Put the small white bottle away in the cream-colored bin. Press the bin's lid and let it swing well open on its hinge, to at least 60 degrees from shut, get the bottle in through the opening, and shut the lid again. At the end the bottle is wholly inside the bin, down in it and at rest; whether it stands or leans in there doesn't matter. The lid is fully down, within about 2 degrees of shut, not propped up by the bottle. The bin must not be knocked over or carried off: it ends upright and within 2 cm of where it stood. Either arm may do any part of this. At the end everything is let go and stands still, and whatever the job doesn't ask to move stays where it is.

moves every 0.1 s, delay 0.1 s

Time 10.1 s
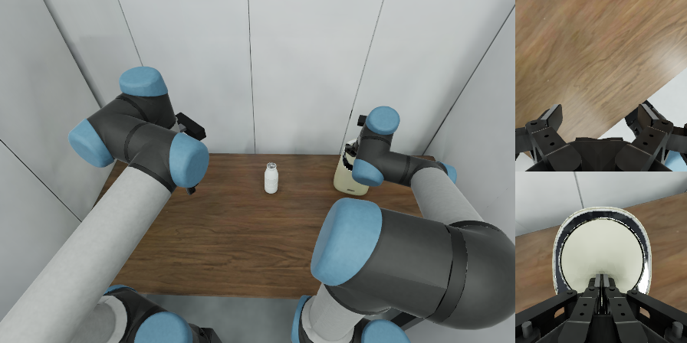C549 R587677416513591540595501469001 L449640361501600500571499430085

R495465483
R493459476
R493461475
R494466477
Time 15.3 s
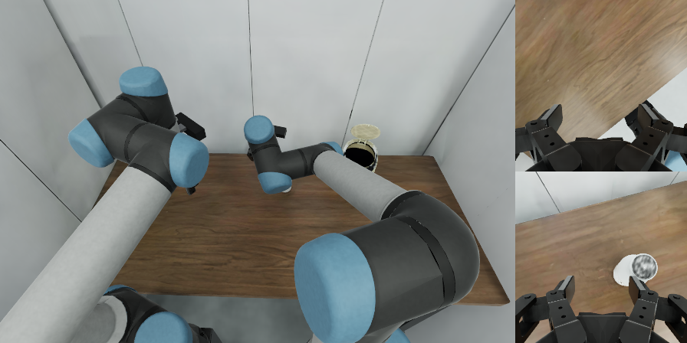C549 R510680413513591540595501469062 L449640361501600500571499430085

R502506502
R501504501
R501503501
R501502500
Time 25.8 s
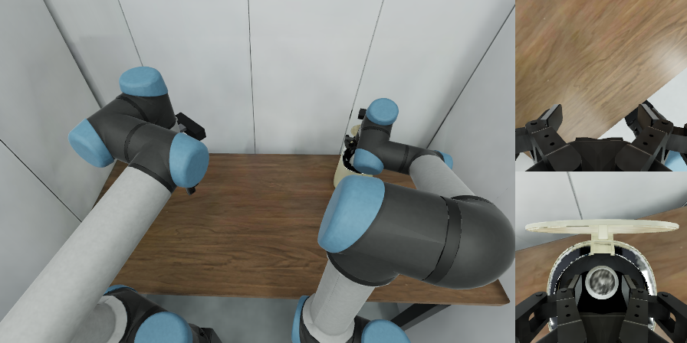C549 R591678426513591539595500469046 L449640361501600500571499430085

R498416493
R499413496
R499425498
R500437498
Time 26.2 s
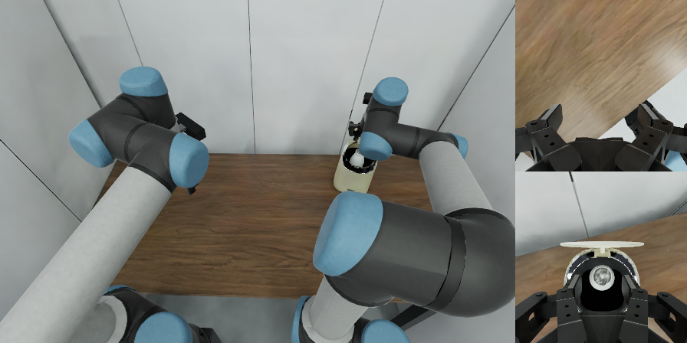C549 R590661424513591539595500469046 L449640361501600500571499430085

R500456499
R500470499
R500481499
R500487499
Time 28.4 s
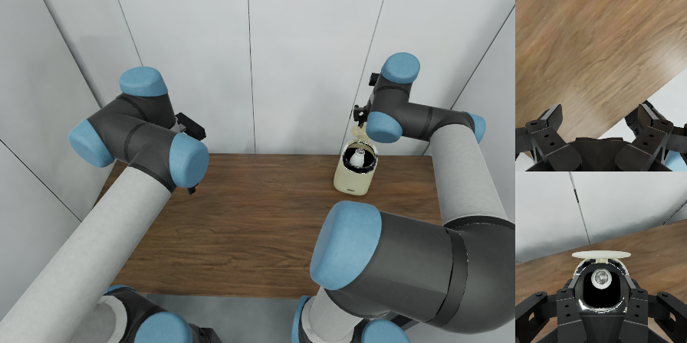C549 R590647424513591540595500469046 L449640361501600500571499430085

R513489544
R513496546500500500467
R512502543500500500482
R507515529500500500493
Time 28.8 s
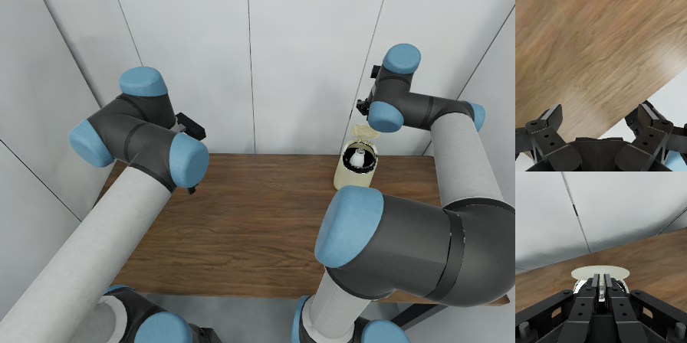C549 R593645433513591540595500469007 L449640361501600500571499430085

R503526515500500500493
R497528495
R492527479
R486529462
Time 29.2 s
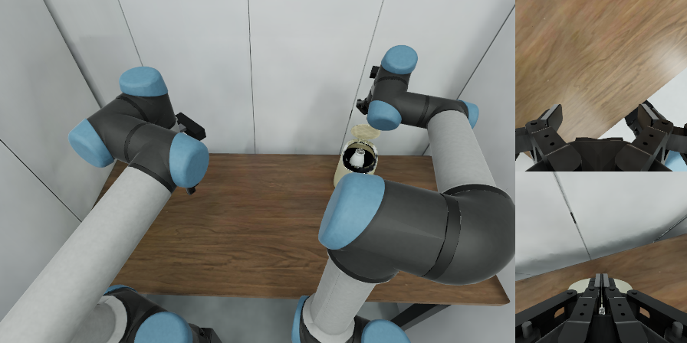C549 R595650437513591540595500469001 L449640361501600500571499430085

R483529450
R482538446
R483546447
R486552456
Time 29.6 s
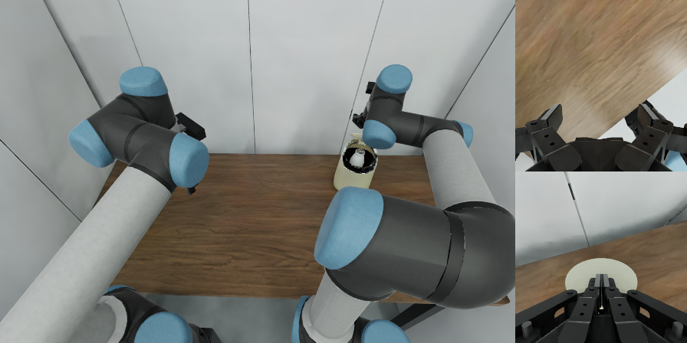C549 R591658427513591540595500469001 L449640361501600500571499430085

R489555465
R492549476
R495543484
R497532490
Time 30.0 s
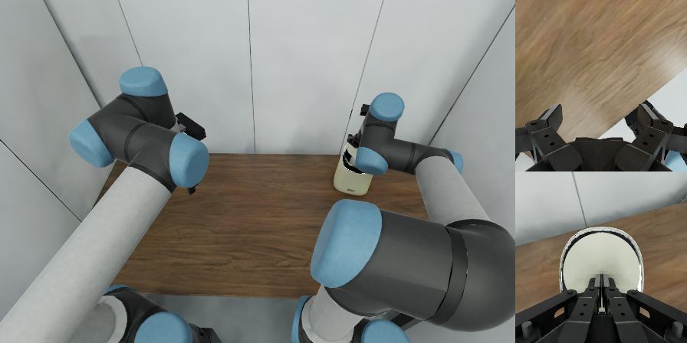C549 R588670418513591540595500469001 L449640361501600500571499430085

R498524494
R498518496
R498514496
R499510497
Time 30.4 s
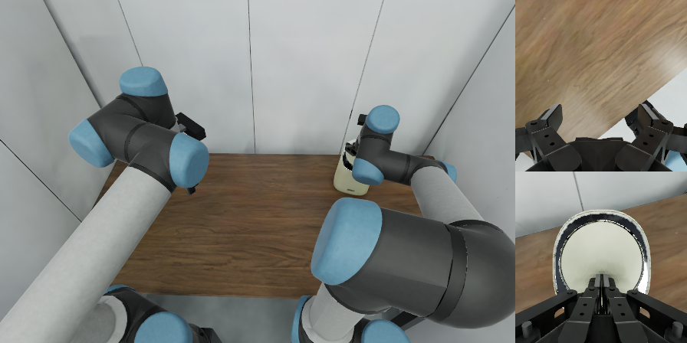C549 R588677416513591540595500469001 L449640361501600500571499430085

R499508497
R499508497
R499508497
R499504499
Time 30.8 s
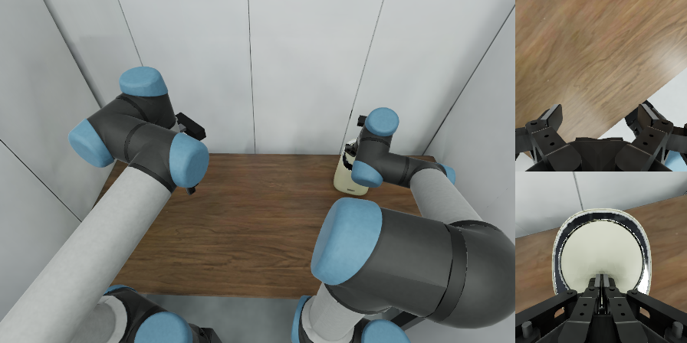C549 R588677416514590542595500469001 L449640361501600500571499430085

R500501500
R500496500
R500491500
R499485499
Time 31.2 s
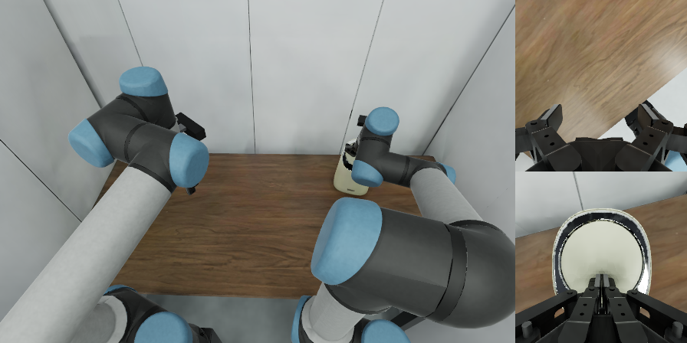C549 R588677416513590541595500469001 L449640361501600500571499430085

R499480498
R499478497
R499478497
R499483497
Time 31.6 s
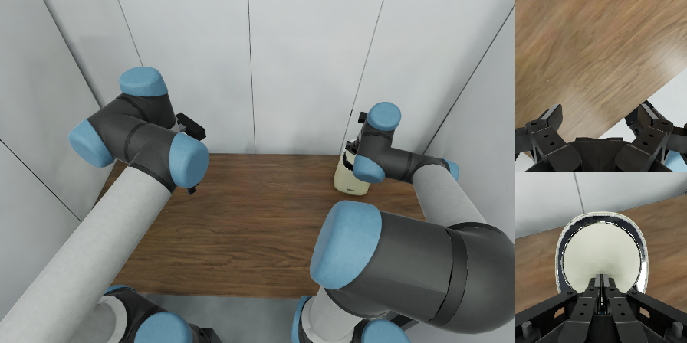C549 R588674416513591540595500469001 L449640361501600500571499430085

R499487498
R499491499
R500494500
R500495500
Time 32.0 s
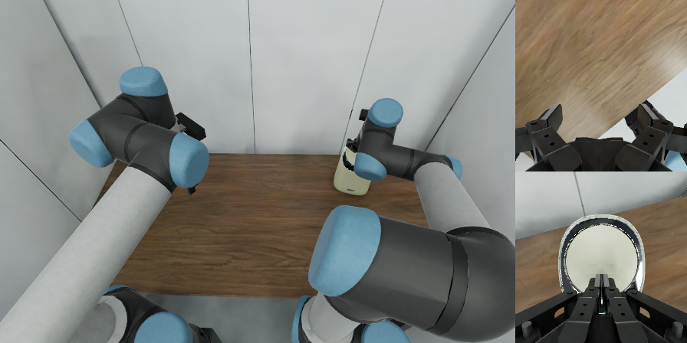C549 R587671415513591540595500469001 L449640361501600500571499430085

R500496501
R500496500
R500497500
hold
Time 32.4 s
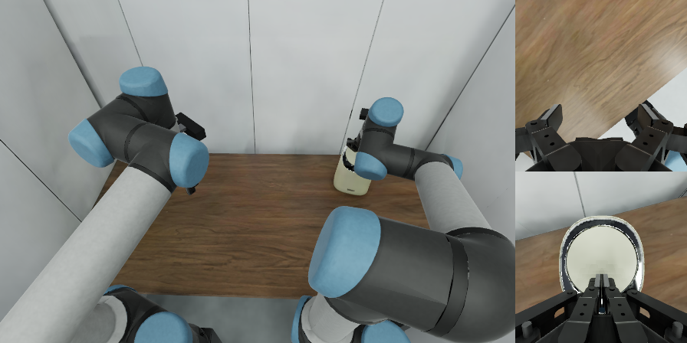C549 R587670415513591540595500469001 L449640361501600500571499430085

hold
hold
hold
hold
R499495497500500500540
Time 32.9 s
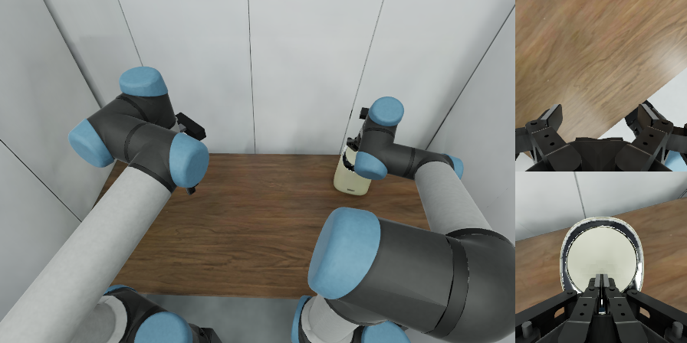C549 R587670415513591540595500469001 L449640361501600500571499430085

R498489494500500500540
R496475486500500500540
R494462479500500500540
R492451474500500500540
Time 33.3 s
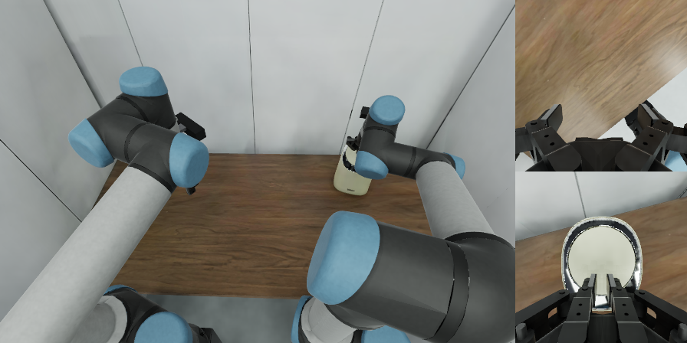C549 R587667414513591540595500469021 L449640361501600500571499430085

R491444470500500500540
R491450473500500500540
R493457477500500500540
R495471484500500500534
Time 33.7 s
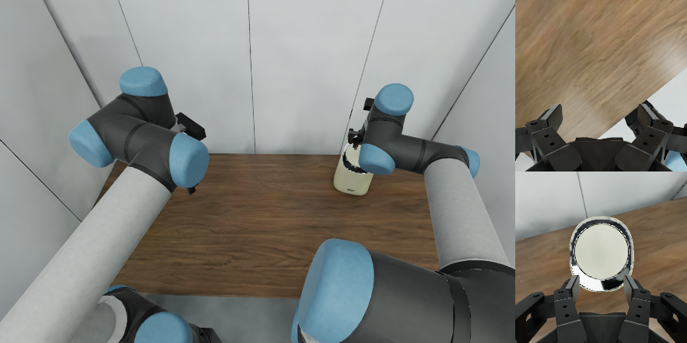C549 R585655408513591540595500469058 L449640361501600500571499430085

R497482490500500500520
R498490494500500500506
R499495497
R500498499
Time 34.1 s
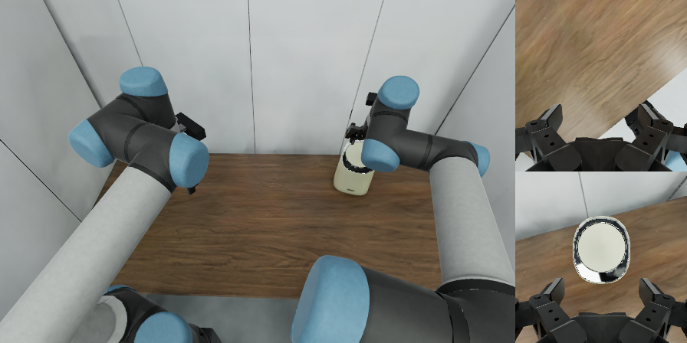C549 R584649405513591540595500469084 L449640361501600500571499430085

hold
R500502501
R500502501
R500502501
R500502501
R500502501
R500503501
R500503500
R500502500
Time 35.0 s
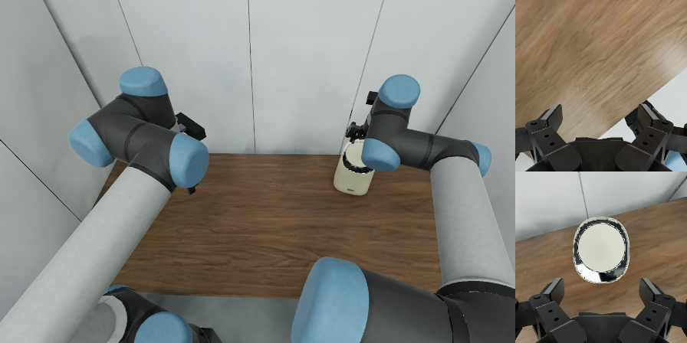C549 R584649404513591540595500469085 L449640361501600500571499430085

hold
hold
hold
hold
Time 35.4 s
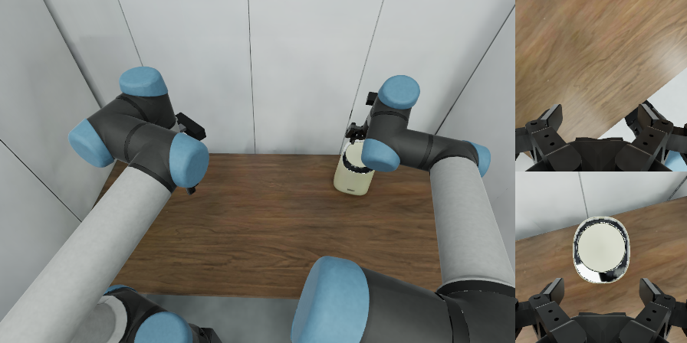C549 R584649405513591540595500469085 L449640361501600500571499430085

hold
hold
hold
hold
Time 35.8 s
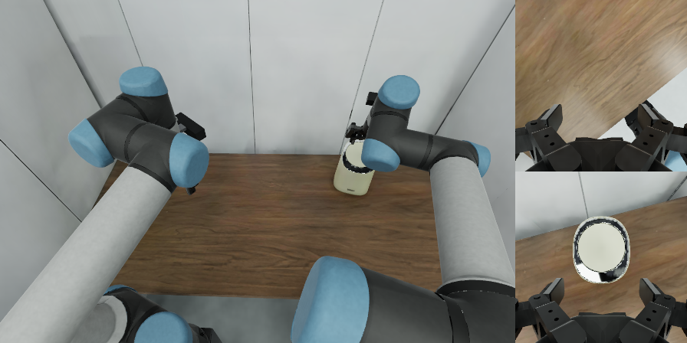C549 R584649404513591540595500469085 L449640361501600500571499430085

hold
hold
hold
hold
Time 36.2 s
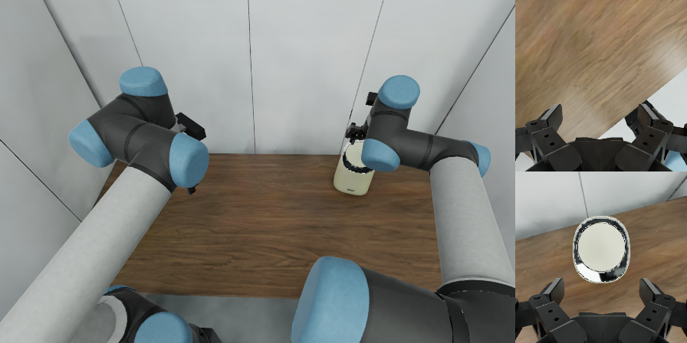C549 R584649404513591540595500469085 L449640361501600500571499430085

hold
hold
hold
hold
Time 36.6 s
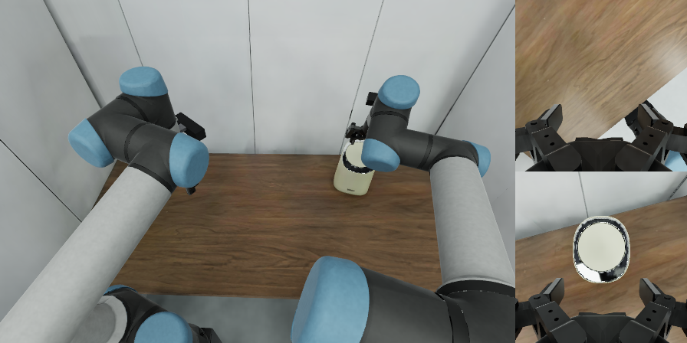C549 R584649404513591540595500469085 L449640361501600500571499430085

done
